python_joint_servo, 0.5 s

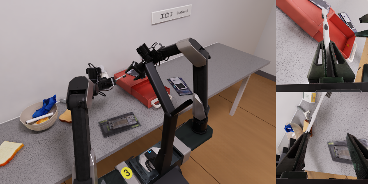R joints 26 97 -74 15 5 70, 382 -137 226, 60 39 -70, -44 -56 -70, 62. L joints -34 120 -79 -21 -28 -17, 416 -41 200, 38 -86 -35, -69 -51 51, 10. Camera -393 373 800, 65 -47 -60, -59 -81 0
right.servo_j([0.445, 1.686, -1.283, 0.263, 0.080, 1.229])
right.gripper.move(0.062)
left.servo_j([-0.594, 2.097, -1.376, -0.364, -0.496, -0.294])
left.gripper.move(0.010)

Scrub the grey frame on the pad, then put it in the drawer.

right.servo_j([0.522, 1.699, -1.213, 0.300, 0.121, 0.732])
right.gripper.move(0.076)
left.servo_j([-0.282, 1.818, -1.084, -0.092, -0.681, 0.359])
left.gripper.move(0.000)
